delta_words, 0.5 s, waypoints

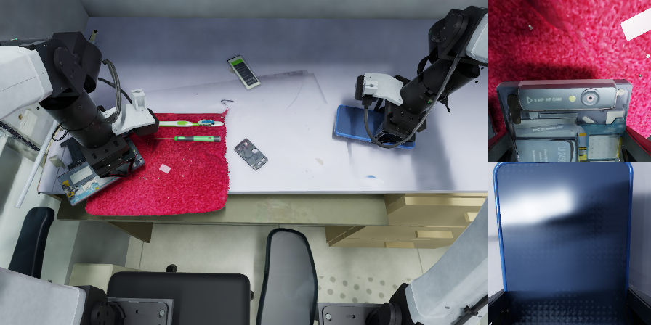R 276 526 320, -28 96 2, 23 4 97, 75. L -249 507 236, 0 100 -3, 59 -3 -81, 70. Camera 569, -1 91 41, 100 1 0

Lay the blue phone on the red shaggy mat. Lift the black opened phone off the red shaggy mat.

R left 2 up 16 away 4 tipaway 2 tipright 1 close 12 L up 10 away 3 tipaway 1 close 12
